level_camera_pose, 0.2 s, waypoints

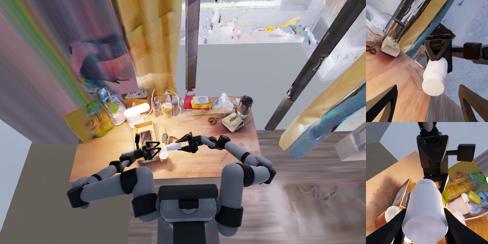R -46 1120 506, -97 19 -15, -24 -70 67, 41. L -155 1120 502, 94 -9 32, 19 -62 -76, 71. Camera 1344, -2 86 51, 100 2 0
R488780377403519485476430567041 L461780376594491532519438424071

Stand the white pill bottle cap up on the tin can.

R488779377402514486480430568024 L463780375594487533517436425072
